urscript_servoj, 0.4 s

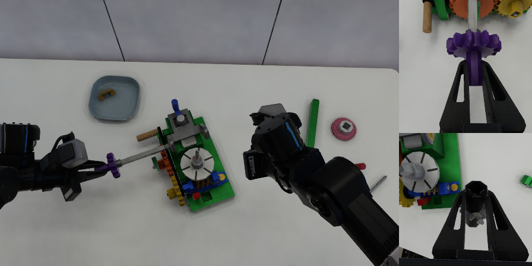R joints 40 102 -108 60 -8 23, 314 -106 205, 51 25 -83, 28 -95 -12, 21. L joints 0 90 -66 39 -44 58, 288 224 138, 30 -72 -63, -92 -38 0, 16. Camera 71 4 894, 38 1 -93, 3 -100 0
servoj([0.6929, 1.7734, -1.8771, 1.0388, -0.1316, 0.4067]) # right
rq_move(200) # right
servoj([-0.0078, 1.5644, -1.1581, 0.6803, -0.7699, 1.0108]) # left
rq_move(213) # left

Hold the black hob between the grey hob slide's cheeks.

servoj([0.7109, 1.8044, -1.9572, 1.0000, -0.1000, 0.7105]) # right
rq_move(255) # right
rq_move(255) # left
